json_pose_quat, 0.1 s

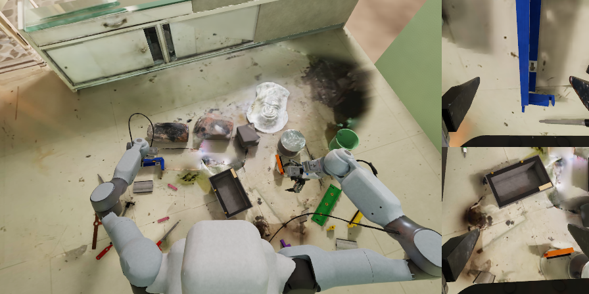R 364 -291 429, 5 45 -89, 99 7 9, 101. L 584 482 115, 18 28 -94, -98 -5 -20, 101. Camera 46 15 1509, 41 -2 -91, 0 -100 2
{"right": {"position": [0.364, -0.291, 0.429], "rotation": [0.138, -0.656, -0.718, -0.188], "gripper": 0.101}, "left": {"position": [0.584, 0.482, 0.115], "rotation": [0.165, -0.725, 0.668, 0.029], "gripper": 0.101}}

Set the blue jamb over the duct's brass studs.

{"left": {"position": [0.584, 0.484, 0.109], "gripper": 0.062}}
